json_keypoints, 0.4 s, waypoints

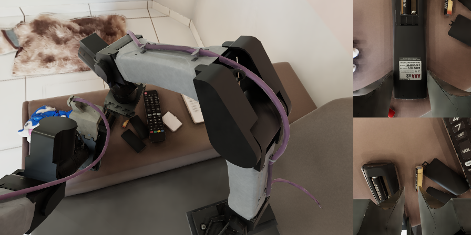R 335 -12 33, 18 -8 -98, -60 -80 -5, 19. L 266 80 19, 62 -37 -69, -52 -85 0, 45. Camera 55 1 586, 38 -26 -89, -29 -95 16
{"right": {"points": [312.5, -3.1, 150.8, 346.2, 3.1, 34.2, 323.1, -27.8, 32.3]}, "left": {"points": [192.1, 124.9, 101.8, 249.0, 52.1, 18.6, 283.0, 108.1, 18.6]}}

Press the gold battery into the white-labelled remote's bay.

{"right": {"points": [312.9, -5.6, 134.8, 341.4, -2.7, 16.6, 317.7, -34.1, 16.7]}, "left": {"points": [191.3, 125.9, 100.7, 259.0, 72.2, 16.8, 269.4, 89.2, 16.6]}}
